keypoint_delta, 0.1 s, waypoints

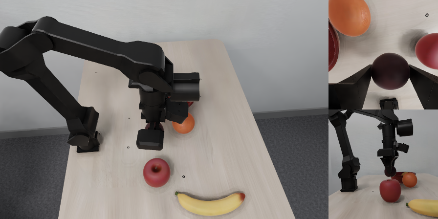R -26 538 330, 1 100 1, -9 1 -100, 52. Camera 633, 0 80 60, 100 0 0

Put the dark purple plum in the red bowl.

R529493572480500494518500508
